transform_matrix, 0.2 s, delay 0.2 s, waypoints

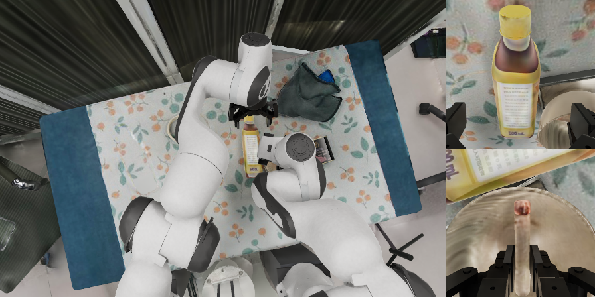R 413 -214 68, -1 -1 -100, 94 -33 -1, 12. L 525 -132 116, -51 1 -86, -3 -100 1, 85. Camera 353 -18 1321, 9 -1 -100, -11 -99 0
right matrix: 0.330 0.944 -0.015 0.413 0.944 -0.330 -0.012 -0.214 -0.016 -0.010 -1.000 0.068; gripper: 0.012
left matrix: 0.862 -0.035 -0.506 0.525 -0.033 -0.999 0.012 -0.132 -0.506 0.006 -0.862 0.116; gripper: 0.085

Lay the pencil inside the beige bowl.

right matrix: 0.320 0.947 -0.002 0.415 0.947 -0.320 -0.001 -0.212 -0.002 -0.001 -1.000 0.072; gripper: 0.000
left matrix: 0.865 -0.040 -0.500 0.525 -0.039 -0.999 0.013 -0.132 -0.500 0.008 -0.866 0.116
